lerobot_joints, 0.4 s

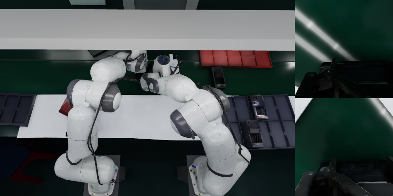R joints 45 35 -18 -113 26 151 -37, 562 -17 23, 8 7 -99, -70 72 0, 85. L joints -8 43 -13 -96 3 136 115, 622 64 19, -9 -9 -99, 70 -72 0, 86. Camera 2 39 1184, 36 0 -93, 1 -100 0
{"right_j1.pos": 44.8, "right_j2.pos": 35.2, "right_j3.pos": -17.9, "right_j4.pos": -113.4, "right_j5.pos": 25.8, "right_j6.pos": 150.8, "right_j7.pos": -36.9, "right_grip.pos": 96, "left_j1.pos": -7.6, "left_j2.pos": 42.9, "left_j3.pos": -13.5, "left_j4.pos": -96.1, "left_j5.pos": 3.4, "left_j6.pos": 135.6, "left_j7.pos": 114.8, "left_grip.pos": 97}

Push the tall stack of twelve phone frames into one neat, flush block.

{"right_j1.pos": 44.9, "right_j2.pos": 34.6, "right_j3.pos": -18.0, "right_j4.pos": -114.8, "right_j5.pos": 25.9, "right_j6.pos": 151.8, "right_j7.pos": -37.1, "right_grip.pos": 96, "left_j1.pos": -7.5, "left_j2.pos": 42.6, "left_j3.pos": -13.3, "left_j4.pos": -96.2, "left_j5.pos": 3.4, "left_j6.pos": 135.0, "left_j7.pos": 114.7, "left_grip.pos": 96}
